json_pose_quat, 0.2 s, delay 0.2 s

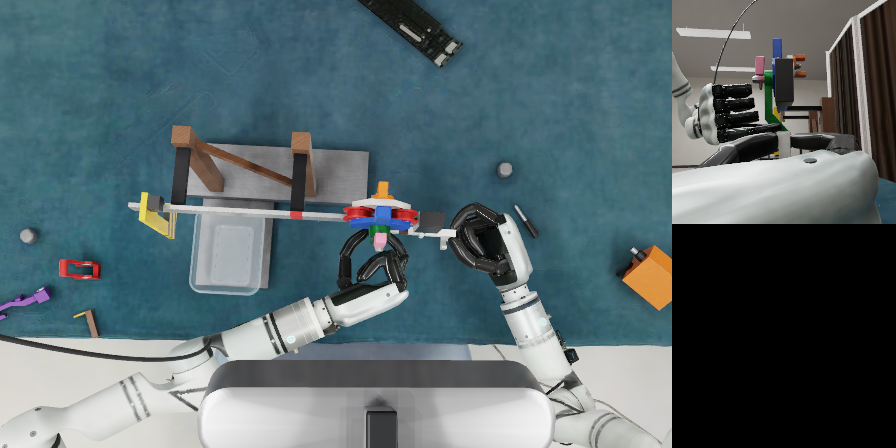R 381 -150 209, 7 87 50, 100 -8 -1, 9, tips 3 107 102, -9 116 134, -14 82 80, -29 82 69, -48 84 66. L 381 -40 226, 97 -4 -25, -4 -100 -1, 16, tips -5 100 107, 14 113 135, 14 82 75, 29 81 63, 47 85 58. Camera 218 13 1135, 19 0 -98, 0 -100 0
{"right": {"position": [0.381, -0.150, 0.209], "rotation": [0.589, -0.372, -0.337, -0.633], "gripper": 0.009, "thumb": [0.003, 0.107, 0.102], "index": [-0.009, 0.116, 0.134], "middle": [-0.014, 0.082, 0.080], "ring": [-0.029, 0.082, 0.069], "little": [-0.048, 0.084, 0.066]}, "left": {"position": [0.381, -0.040, 0.226], "rotation": [0.011, 0.791, -0.020, 0.612], "gripper": 0.016, "thumb": [-0.005, 0.100, 0.107], "index": [0.014, 0.113, 0.135], "middle": [0.014, 0.082, 0.075], "ring": [0.029, 0.081, 0.063], "little": [0.047, 0.085, 0.058]}}

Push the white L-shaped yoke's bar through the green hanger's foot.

{"right": {"position": [0.382, -0.120, 0.209], "rotation": [0.595, -0.370, -0.338, -0.629], "gripper": 0.000, "thumb": [0.003, 0.107, 0.103]}, "left": {"position": [0.379, -0.042, 0.226], "rotation": [0.015, 0.791, -0.022, 0.611], "gripper": 0.010, "thumb": [-0.005, 0.099, 0.107]}}
